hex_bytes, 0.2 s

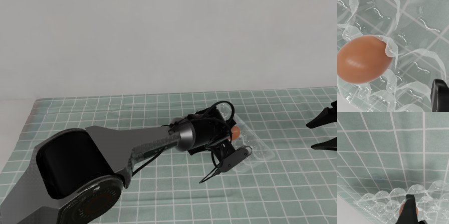R 376 475 330, -55 81 22, -14 17 -98, 61. L 109 520 354, 16 87 46, -83 37 -42, 5. Camera 581, -3 74 67, 100 4 0

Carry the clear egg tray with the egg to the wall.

80080080080080080063E64C97A7EA7A077F6E1F78
